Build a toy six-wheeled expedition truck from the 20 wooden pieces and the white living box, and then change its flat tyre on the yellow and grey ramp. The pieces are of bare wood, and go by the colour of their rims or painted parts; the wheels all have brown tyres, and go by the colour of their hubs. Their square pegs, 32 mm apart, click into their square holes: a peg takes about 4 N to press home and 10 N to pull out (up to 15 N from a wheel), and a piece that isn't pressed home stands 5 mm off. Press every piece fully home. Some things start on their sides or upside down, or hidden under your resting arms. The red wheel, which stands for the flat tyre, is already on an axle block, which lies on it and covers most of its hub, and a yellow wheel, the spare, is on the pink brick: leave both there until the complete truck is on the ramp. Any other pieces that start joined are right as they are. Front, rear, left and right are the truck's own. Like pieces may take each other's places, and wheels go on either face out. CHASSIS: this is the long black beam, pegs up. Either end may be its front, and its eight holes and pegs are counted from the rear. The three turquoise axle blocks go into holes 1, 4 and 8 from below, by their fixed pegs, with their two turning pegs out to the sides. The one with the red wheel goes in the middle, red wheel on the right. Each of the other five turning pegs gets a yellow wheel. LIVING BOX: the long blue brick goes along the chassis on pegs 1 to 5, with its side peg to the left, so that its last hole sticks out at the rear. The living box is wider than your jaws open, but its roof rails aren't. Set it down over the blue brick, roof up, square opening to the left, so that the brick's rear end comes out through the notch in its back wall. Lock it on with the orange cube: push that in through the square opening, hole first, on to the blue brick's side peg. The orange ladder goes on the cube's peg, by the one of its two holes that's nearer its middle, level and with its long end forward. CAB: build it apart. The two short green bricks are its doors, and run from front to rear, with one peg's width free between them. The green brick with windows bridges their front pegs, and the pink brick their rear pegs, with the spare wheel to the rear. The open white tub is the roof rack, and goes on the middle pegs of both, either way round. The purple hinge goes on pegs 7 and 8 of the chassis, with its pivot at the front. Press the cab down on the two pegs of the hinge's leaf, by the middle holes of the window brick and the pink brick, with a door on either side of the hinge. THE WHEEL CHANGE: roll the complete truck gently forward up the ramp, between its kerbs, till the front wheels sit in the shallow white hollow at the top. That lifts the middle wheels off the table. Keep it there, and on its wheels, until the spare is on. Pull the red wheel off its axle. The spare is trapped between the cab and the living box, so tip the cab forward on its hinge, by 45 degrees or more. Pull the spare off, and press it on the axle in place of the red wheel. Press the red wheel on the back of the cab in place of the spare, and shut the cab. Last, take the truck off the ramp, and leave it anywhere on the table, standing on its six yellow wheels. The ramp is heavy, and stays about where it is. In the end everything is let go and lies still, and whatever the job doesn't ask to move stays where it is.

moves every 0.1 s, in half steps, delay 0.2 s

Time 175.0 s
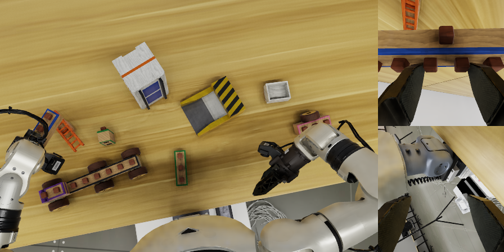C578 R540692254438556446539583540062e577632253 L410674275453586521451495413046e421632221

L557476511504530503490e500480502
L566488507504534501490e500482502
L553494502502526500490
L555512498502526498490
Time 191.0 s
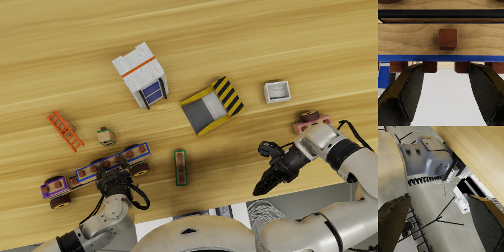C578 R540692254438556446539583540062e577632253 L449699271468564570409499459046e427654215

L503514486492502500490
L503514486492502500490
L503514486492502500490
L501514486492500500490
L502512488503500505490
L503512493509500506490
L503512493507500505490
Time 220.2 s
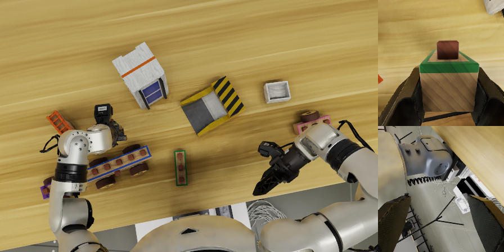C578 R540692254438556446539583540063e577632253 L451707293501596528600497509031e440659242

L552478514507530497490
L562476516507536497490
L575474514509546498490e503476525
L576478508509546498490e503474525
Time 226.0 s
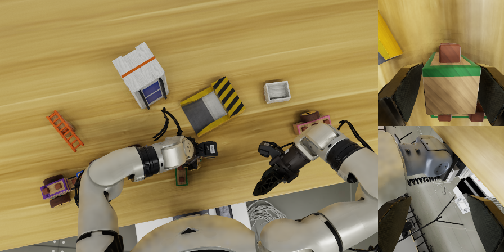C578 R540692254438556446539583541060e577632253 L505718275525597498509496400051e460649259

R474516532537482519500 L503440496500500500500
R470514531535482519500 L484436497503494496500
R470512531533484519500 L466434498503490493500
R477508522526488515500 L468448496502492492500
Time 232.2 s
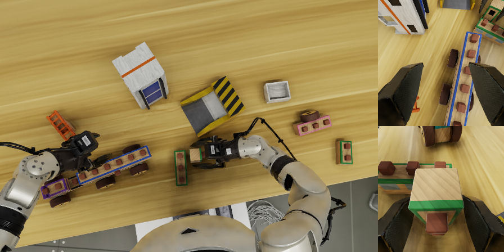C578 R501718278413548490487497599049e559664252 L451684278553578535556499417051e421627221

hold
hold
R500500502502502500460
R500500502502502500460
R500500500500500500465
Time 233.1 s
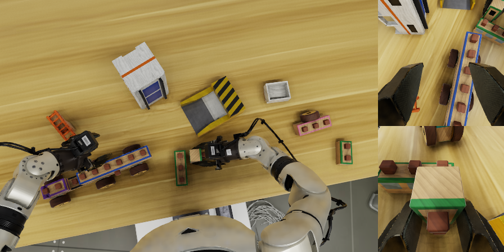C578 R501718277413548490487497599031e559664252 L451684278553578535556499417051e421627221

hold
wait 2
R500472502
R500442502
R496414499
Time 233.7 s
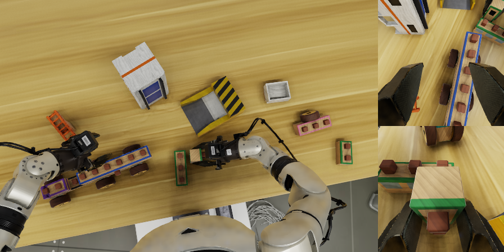C578 R502718277413549490487498599031e561662252 L451684278553578535556499417051e421627221

R491406496496500501490
R505408497487502491490
R517412495477504479490
R517430487473504470490
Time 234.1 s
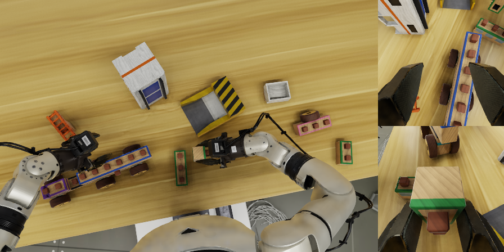C578 R504706278415551489487499599031e568654253 L451684278553578535556499417051e421627221

R508444479473502468490
R501462476476498465490
R502472478481498460490
R502486478486496457490
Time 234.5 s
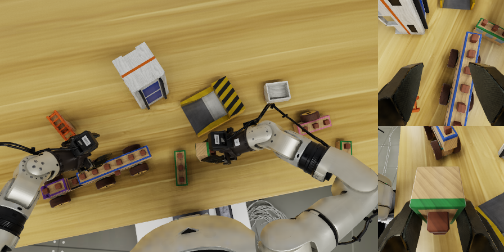C578 R507693276427565481490517598031e572642258 L451684278553578535556499417051e421627221

R505498474486496457490
R508508479490496455490
R513512484495496454490
R516518491499494453490
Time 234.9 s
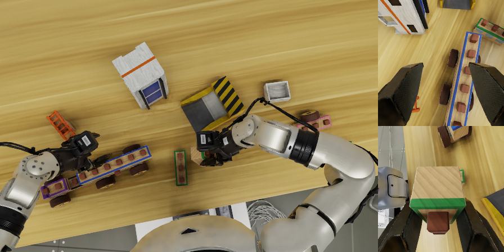C578 R506691273444579475491525597031e567638264 L451684278553578535556499417051e421627221

R521522496501494453490
R527526507503496454490
R532528512507496454490
R537530519511496455490
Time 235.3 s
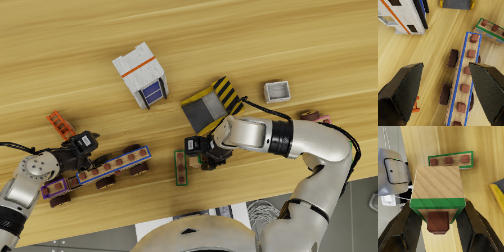C578 R508694271469591472493528596031e558638271 L451684278553578535556499417051e421627221

R540532524513494456490
R543532533515494456490
R546534537517494456490
R553536541519496457490
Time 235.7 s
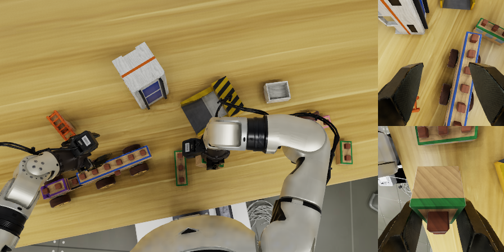C578 R514700273499597475495525597031e547638275 L451684278553578535556499417051e421627221

R557538544520496457490
R562538547522496457490e460500505
R565538551524494458490e459502502
R564536547521496463490
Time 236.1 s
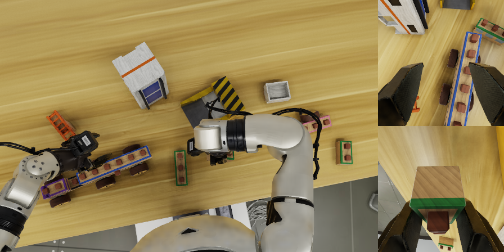C578 R522706278522596484496518598031e541639276 L451684278553578535556499417051e421627221

R560534540518496469490
R550526538517496475490
R531516530513496484490
R518518522510498490490
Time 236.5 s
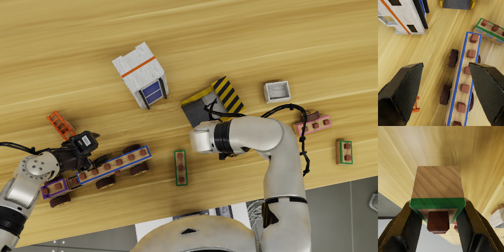C578 R532712284542591494496508600031e535641276 L451684278553578535556499417051e421627221

R511522516507498493490
R508524514505498495490
R507520516505500497490
R506514513
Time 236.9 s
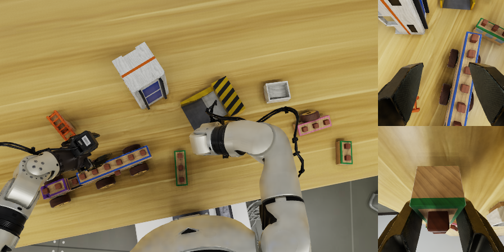C578 R536716286547588498495505600031e533645274 L451684278553578535556499417051e421627221

R504512511
R502514511
R500510508e486502497
R502508511e488500498
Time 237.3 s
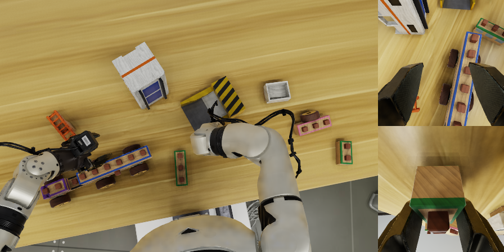C578 R536719287548588498496504600031e532647274 L451684278553578535556499417051e421627221

R503508507
R502506509
R502502509
R501500506
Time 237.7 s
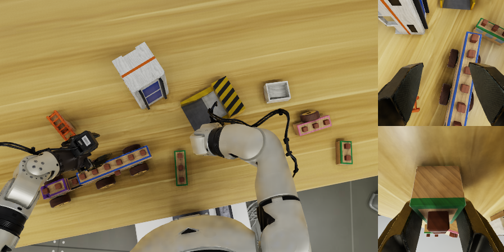C578 R536721287548588499496504600031e530648273 L451684278553578535556499417051e421627221

R501500506
R501500506
R501500506
R501500504
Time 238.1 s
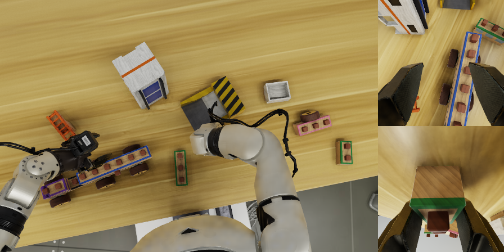C578 R536721287548588499496504600031e530648273 L451684278553578535556499417051e421627221

R501500504
R501500504
R501500504
R501500504
R501500504
R501500504
R501500504502498498521
R501500504502498498521
R502500502502500500517
hold
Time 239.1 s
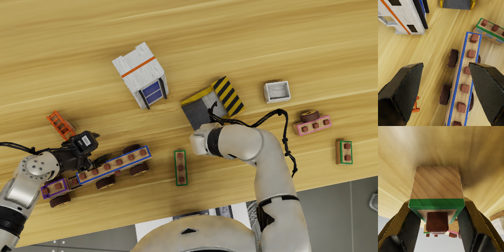C578 R536721287549587500495503600048e530648273 L451684278553578535556499417051e421627221

hold
hold
hold
hold
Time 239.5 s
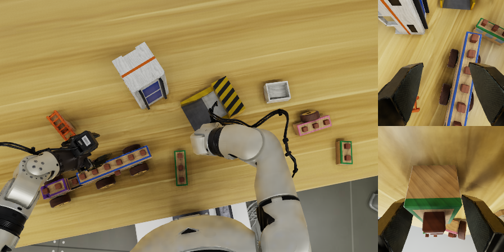C578 R536721288548588500495502600050e531647273 L451684278553578535556499417051e421627221

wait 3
R502478500
R502458500
R496440497
R491438494498498502500
R472442486497496516500
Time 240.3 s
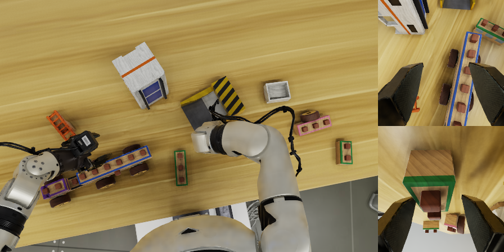C578 R537715288549587501496502600050e533643275 L451684278553578535556499417051e421627221

R454448477496496530500
R438458472494496540500
R428466470496496544500e532462504
R426472473497496546500e526466501
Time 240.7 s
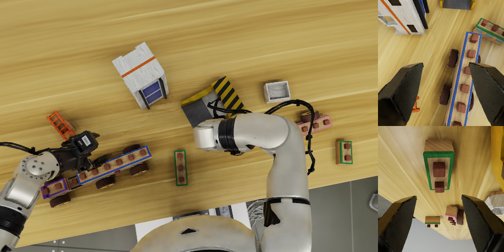C578 R534707286540592500495502600050e538637277 L451684278553578535556499417051e421627221

R425476467495496548500
R427480468495496548500
R424482469497496546500
R424486469497496546500
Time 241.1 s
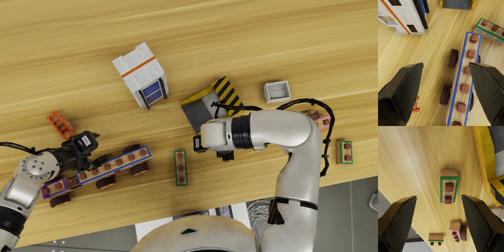C578 R522702281512599499493502600050e545633277 L451684278553578535556499417051e421627221

R424486471497496548500
R426488473497498548500
R423488475499496549500
R429490478500496545500
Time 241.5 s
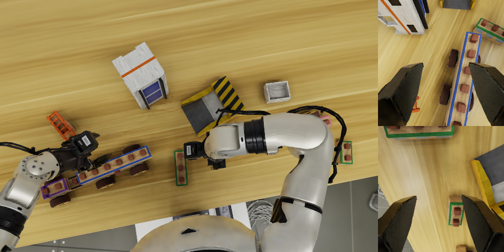C578 R513701277490599496491503600050e549633276 L451684278553578535556499417051e421627221

R436492484500496541500
R445494487502498533500
R463492493502498523500
R471492494501498518500
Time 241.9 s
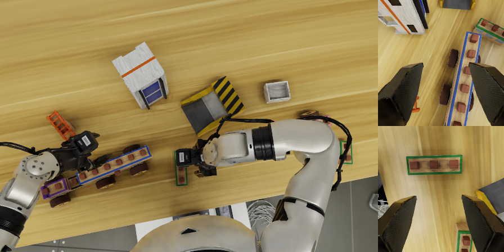C578 R503702272467594495490502599050e553637274 L451684278553578535556499417051e421627221

R471494494501498518500
R471496492501498518500
R473496493501498516500
R475496493501498516500
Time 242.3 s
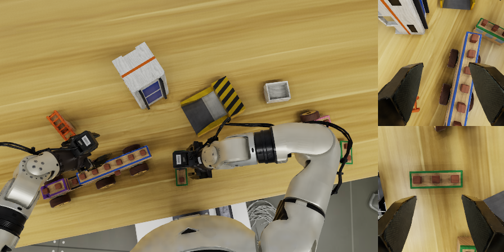C578 R498702271457590495490501599050e554639273 L451684278553578535556499417051e421627221

R475496491499498516500
R477496492499498514500
R483496493500498510500
R489496496499498506500
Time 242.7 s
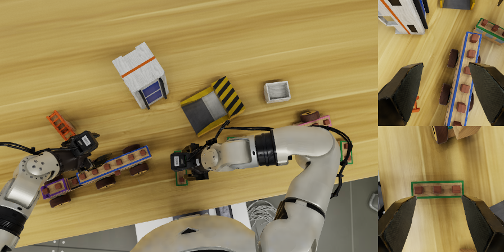C578 R495702270451587495490500599050e555641272 L451684278553578535556499417051e421627221

R491496494
R493496495
R493496497
R493496497
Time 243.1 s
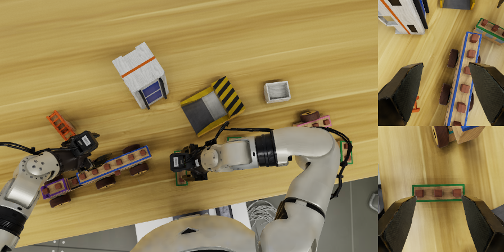C578 R495702270450586495489500599050e555641272 L451684278553578535556499417051e421627221

R494496497
R496496499
R496496499
hold
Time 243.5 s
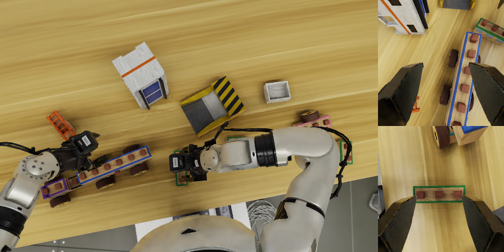C578 R494702270449586494489500599050e555641272 L451684278553578535556499417051e421627221

hold
hold
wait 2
R500522500502500500480
R498540500502500500480
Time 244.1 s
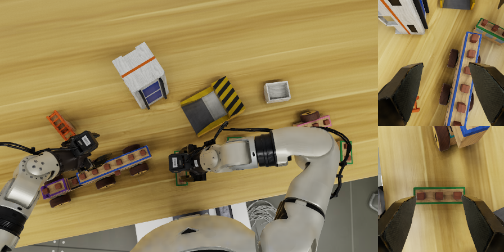C578 R494702270448586494489500599050e555642271 L451684278553578535556499417051e421627221

R500544502502500500489
R504540503
R504536503
R504532501
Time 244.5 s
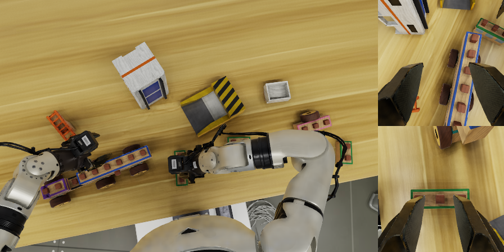C578 R493707269447585495489499599031e554645271 L451684278553578535556499417051e421627221

R504522501
R504520499
R504520499
R504522499
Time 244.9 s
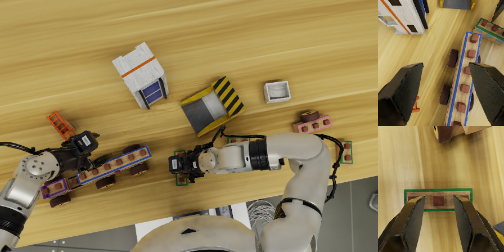C578 R493711270447585495489499599031e553647270 L451684278553578535556499417051e421627221

R506522499
R505522497
R505518497
R505512497
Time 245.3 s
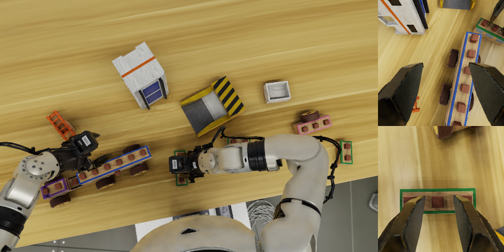C578 R493714270447585495489499599031e553649269 L451684278553578535556499417051e421627221

R507508497
R505506497
R505506497
R505506497
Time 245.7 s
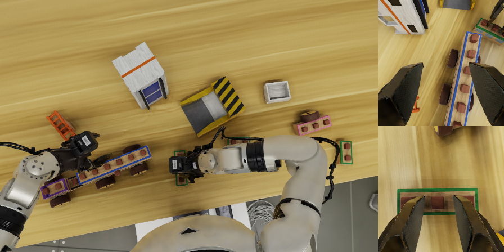C578 R493715270447585495489499599031e552650269 L451684278553578535556499417051e421627221

R505504497
R505504497
R504502499
R502502498
R502502498
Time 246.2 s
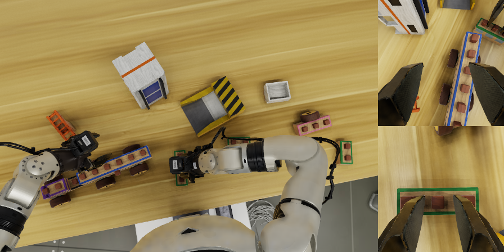C578 R493715270447585495489498599031e552650269 L451684278553578535556499417051e421627221

R502502498
R502502498
R502502498
R502502498
hold
R502502498500500498468
R502502498500500500468
R502502500500502498483
R502502500500502500487
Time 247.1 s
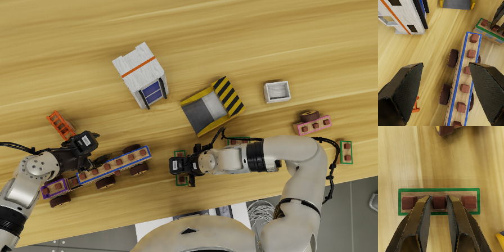C578 R493715269447585495488499599013e553650269 L451684278553578535556499417051e421627221

R502502500500502500487
R502502500500500500487
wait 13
R506470501
R507440503498504502490
R522406512493510515490
R528386526492516529490
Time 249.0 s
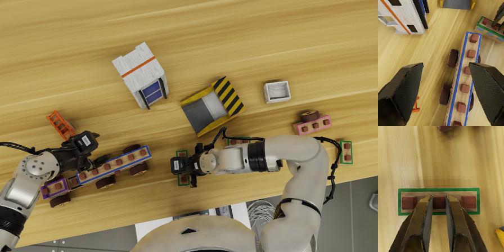C578 R496713269451587494489500599013e556646268 L451684278553578535556499417051e421627221

R541382530491520535490
R533378529492518541490
R538380536494518544490
R541382539494520542490
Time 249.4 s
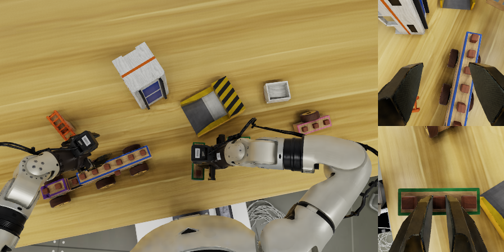C578 R507696275439579497503506600013e569634262 L451684278553578535556499417051e421627221

R547384544496522540490
R551386551498524540490
R559392554501524539490
R566396560503526535490
